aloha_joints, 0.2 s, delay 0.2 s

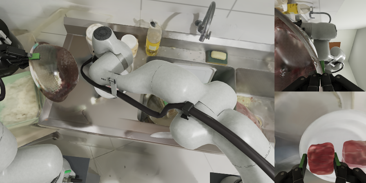R joints 52 61 -2 -61 2 127 104, 497 229 324, 4 6 -100, -79 -61 -7, 57. L joints 17 16 32 -130 -64 66 65, 402 463 584, 22 -97 -3, 0 -3 100, 5. Camera -13 43 1343, 38 2 -92, 11 -99 2
[0.294, 0.271, 0.555, -2.276, -1.108, 1.153, 1.127, 0.05, 0.906, 1.063, -0.027, -1.072, 0.033, 2.209, 1.819, 0.63]

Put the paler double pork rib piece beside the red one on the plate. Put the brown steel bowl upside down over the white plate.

[0.293, 0.271, 0.555, -2.276, -1.108, 1.155, 1.127, 0.00, 0.911, 1.013, -0.033, -1.100, 0.033, 2.181, 1.824, 0.63]
